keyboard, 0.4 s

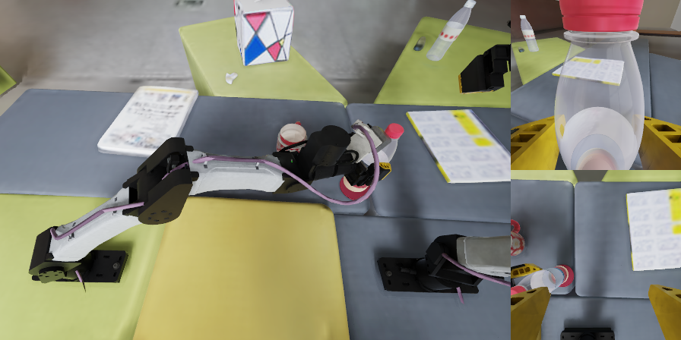R 436 255 344, 1 89 45, 100 0 -2, 94. L 290 425 318, 94 14 30, 31 -2 -95, 65. Camera 573, -1 84 55, 100 1 0

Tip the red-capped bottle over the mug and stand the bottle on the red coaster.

L> d1 f1 s1 x41
